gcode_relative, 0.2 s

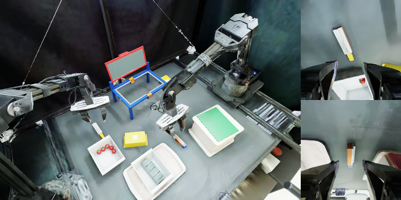R -35 -33 50, -35 -2 -94, 7 -100 0, 46. L 206 227 88, -22 6 -97, -30 -96 1, 46. Camera -246 265 681, 53 -38 -76, -59 -81 0

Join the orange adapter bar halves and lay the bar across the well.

T1 G91 G1 X0.0 Y0.5 Z0.0 A0.0 B0.0 C0.0 S46.0
T2 G91 G1 X14.5 Y5.5 Z-6.0 A0.3 B0.8 C7.9 S46.6
